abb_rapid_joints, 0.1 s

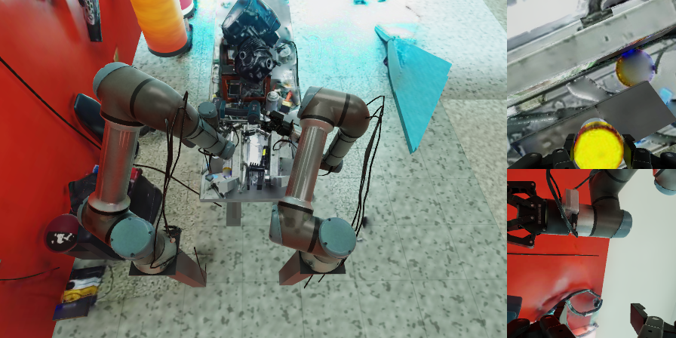R joints 73 -19 105 -178 21 3, 616 -85 226, 25 90 36, -10 -35 93, 72. L joints 58 -49 115 -157 -90 -97, 525 130 66, 0 0 -100, -91 42 0, 53. Camera -189 -34 1203, 47 -2 -88, -1 -100 2
T_ROB_R: MoveAbsJ [73.2,-19.4,104.6,-177.5,21.0,2.8], vmax, fine, tool0;
T_ROB_R: g_MoveTo 72.1;
T_ROB_L: MoveAbsJ [57.9,-48.8,115.3,-156.6,-89.9,-97.0], vmax, fine, tool0;
T_ROB_L: g_MoveTo 53.5;

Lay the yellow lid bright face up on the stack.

T_ROB_R: g_MoveTo 71.4;
T_ROB_L: MoveAbsJ [58.1,-49.0,115.2,-156.4,-89.9,-96.9], vmax, fine, tool0;
T_ROB_L: g_MoveTo 13.6;
